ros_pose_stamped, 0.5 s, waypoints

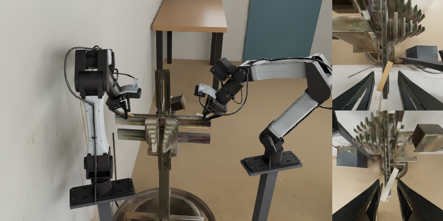R 183 -110 1089, 22 52 -82, 94 -35 3, 40. L 285 179 1085, -13 -40 -91, -94 33 -1, 49. Camera -839 306 1763, 83 -21 -51, -25 -97 0
right_pose: {position: {x: 0.1831, y: -0.1096, z: 1.0886}, orientation: {x: -0.782, y: -0.548, z: -0.253, w: 0.156}}
right_gripper: {position: 0.0397}
left_pose: {position: {x: 0.2853, y: 0.1794, z: 1.0850}, orientation: {x: 0.564, y: -0.797, z: 0.130, w: 0.171}}
left_gripper: {position: 0.0491}

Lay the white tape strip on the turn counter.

right_gripper: {position: 0.0247}
left_pose: {position: {x: 0.2854, y: 0.1798, z: 1.0848}, orientation: {x: 0.564, y: -0.798, z: 0.129, w: 0.170}}
left_gripper: {position: 0.0338}
